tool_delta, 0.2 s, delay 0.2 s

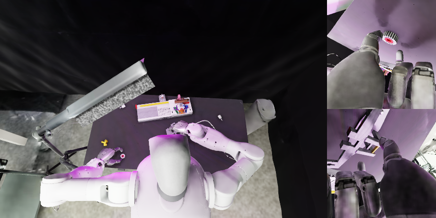R 73 1231 343, -23 97 -12, 52 1 -85, 57, tips -51 -63 200, -49 -132 201, -26 -79 97, -5 -80 91, 14 -85 82. L -313 1281 203, 50 86 3, -5 -1 100, 48, tips -47 74 195, -47 135 196, -22 83 95, -3 85 90, 15 90 78. Camera 1301, -1 91 40, 100 1 0

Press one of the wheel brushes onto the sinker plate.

R500500500500500500502t500500500i500500500r500500500 L500500506500500500499m500500500
